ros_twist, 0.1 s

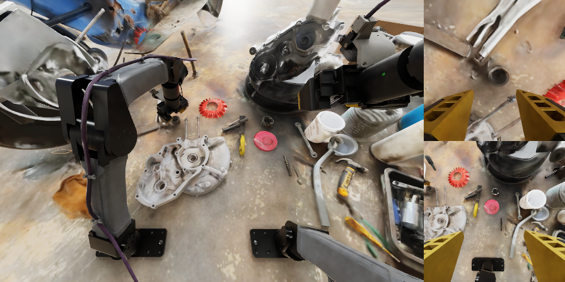R 278 -268 314, 48 2 -88, 3 -100 0, 93. L 460 155 67, 11 19 -98, 77 -64 -3, 64. Camera 53 -19 531, 51 1 -86, 0 -100 -1

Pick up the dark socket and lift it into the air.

right_twist: {linear: {x: 0.000, y: 0.000, z: 0.000}, angular: {x: 0.00, y: 0.00, z: 0.00}}
right_gripper: {position: 0.093}
left_twist: {linear: {x: 0.005, y: 0.024, z: -0.105}, angular: {x: 0.01, y: 0.09, z: 0.01}}
left_gripper: {position: 0.063}
